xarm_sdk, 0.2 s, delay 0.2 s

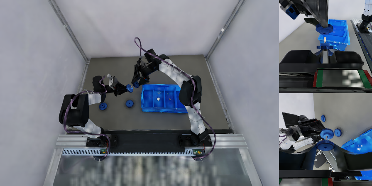R 347 72 185, -15 80 -58, 18 -56 -81, 61. L 326 137 143, 18 -98 -7, -98 -18 -1, 12. Camera -103 19 855, 48 4 -87, 0 -100 -4
right.set_servo_cartesian([347.1, 72.0, 185.2, -125.7, -3.4, 12.8])
right.set_gripper_position(619)
left.set_servo_cartesian([325.9, 137.3, 142.7, -174.1, -86.2, -85.3])
left.set_gripper_position(117)

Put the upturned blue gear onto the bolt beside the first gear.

right.set_servo_cartesian([344.8, 76.5, 176.6, -126.4, -3.2, 12.3])
right.set_gripper_position(210)
left.set_servo_cartesian([326.2, 137.3, 142.8, -173.1, -86.2, -86.3])
left.set_gripper_position(0)
